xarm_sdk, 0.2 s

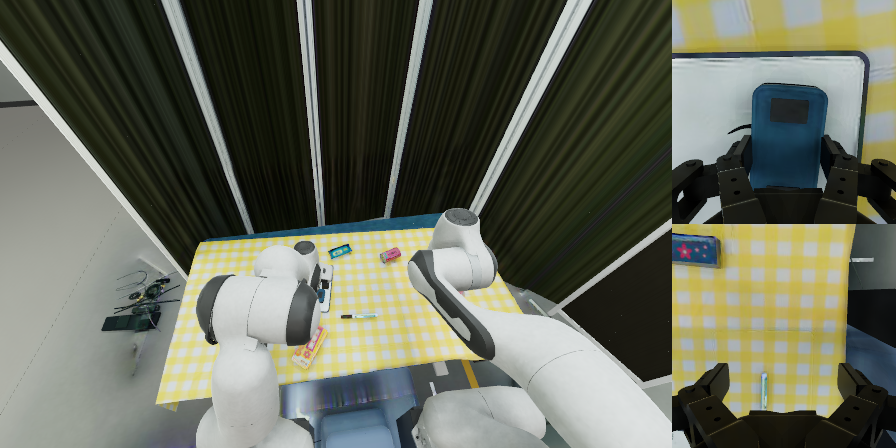R 337 -246 301, 0 -2 -100, -100 -1 0, 85. L 492 138 34, 1 0 -100, -98 17 -1, 50. Camera -47 64 1071, 66 -4 -75, -8 -100 -2
right.set_servo_cartesian([337.2, -246.3, 301.5, 179.9, -1.4, -89.4])
right.set_gripper_position(850)
left.set_servo_cartesian([491.6, 138.3, 33.7, -179.2, 0.2, -100.1])
left.set_gripper_position(503)

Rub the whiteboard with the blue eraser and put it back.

left.set_servo_cartesian([519.3, 136.3, 10.1, -180.1, 0.1, -99.3])
left.set_gripper_position(120)
